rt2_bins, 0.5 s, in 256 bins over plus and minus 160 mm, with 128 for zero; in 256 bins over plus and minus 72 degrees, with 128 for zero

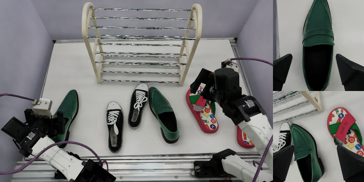R 278 -224 239, 80 4 -60, -20 -92 -33, 88. L 188 410 139, 84 -4 -54, -8 -100 -5, 87. Camera -144 44 952, 50 0 -87, -1 -100 -1

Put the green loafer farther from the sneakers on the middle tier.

0 128 128 128 128 128 128 0 128 128 128 128 128 128 2
